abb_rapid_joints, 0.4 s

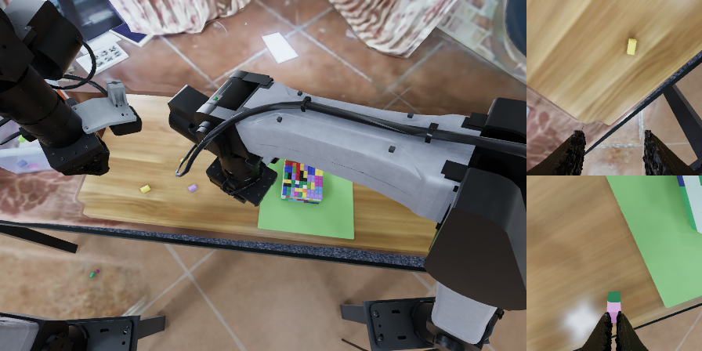R joints 53 121 98 -68 0 88, 241 10 60, -1 -1 -100, -59 -81 2, 6. L joints -12 94 80 -77 0 44, 280 254 135, -1 1 -100, -84 -55 1, 39. Camera 55 -2 550, 41 -5 -91, -6 -100 3
T_ROB_R: MoveAbsJ [52.8,120.5,98.4,-68.5,0.1,88.5], vmax, fine, tool0;
T_ROB_R: g_MoveTo 5.6;
T_ROB_L: MoveAbsJ [-11.8,93.8,80.4,-77.2,-0.1,44.4], vmax, fine, tool0;
T_ROB_L: g_MoveTo 39.4;

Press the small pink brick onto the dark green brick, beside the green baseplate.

T_ROB_R: MoveAbsJ [51.6,123.0,97.1,-64.3,-0.2,90.8], vmax, fine, tool0;
T_ROB_R: g_MoveTo 0.0;
T_ROB_L: g_MoveTo 39.9;
